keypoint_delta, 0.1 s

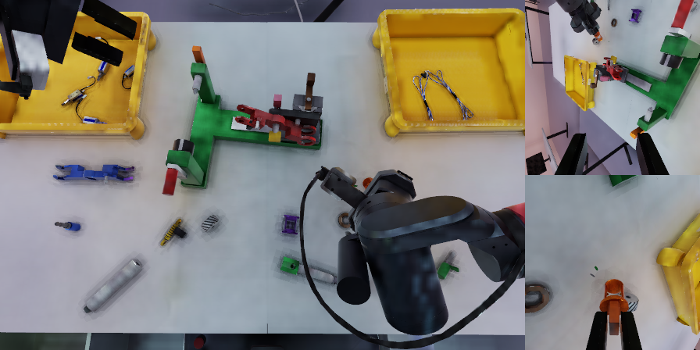R 213 529 124, 26 81 52, 45 -58 68, 9. L -181 305 269, 76 65 -4, -65 75 -11, 43. Camera 602, 0 96 29, 100 0 0

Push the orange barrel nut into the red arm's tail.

R482520500493477536491486517 L500500500497504499503497501
